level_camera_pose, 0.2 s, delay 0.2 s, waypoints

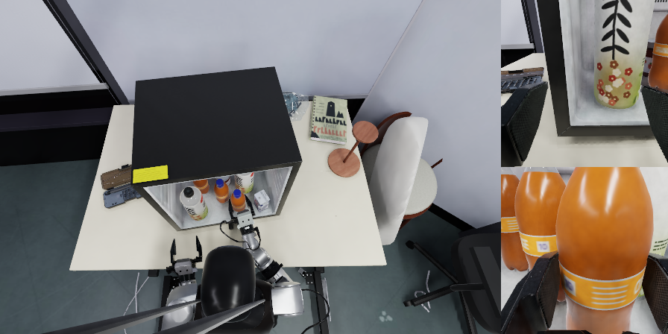R -45 908 325, -31 -9 95, 95 -1 31, 55. L -222 904 174, -14 -11 98, 99 8 15, 71. Camera 1031, 0 89 45, 100 0 0
R489727331469491595595499531055 L445726294486489598599508515071

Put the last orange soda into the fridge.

R487728330467492594594499533014 L445726294486489598599506514072
